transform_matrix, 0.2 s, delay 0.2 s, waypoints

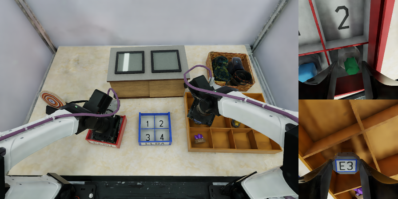R 286 -200 39, 34 -17 -93, -44 -90 0, 42. L 206 164 28, 17 -24 -96, -25 -95 19, 40. Camera -5 -5 709, 50 2 -87, 0 -100 -2
right matrix: 0.832 -0.440 0.339 0.286 -0.406 -0.898 -0.170 -0.200 0.379 0.004 -0.925 0.039; gripper: 0.042
left matrix: 0.953 -0.247 0.175 0.206 -0.203 -0.950 -0.237 0.164 0.225 0.190 -0.956 0.028; gripper: 0.040

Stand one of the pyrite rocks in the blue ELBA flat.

right matrix: 0.831 -0.440 0.340 0.280 -0.406 -0.898 -0.170 -0.203 0.380 0.003 -0.925 0.072; gripper: 0.032
left matrix: 0.950 -0.240 0.201 0.206 -0.188 -0.951 -0.244 0.171 0.250 0.194 -0.949 0.086
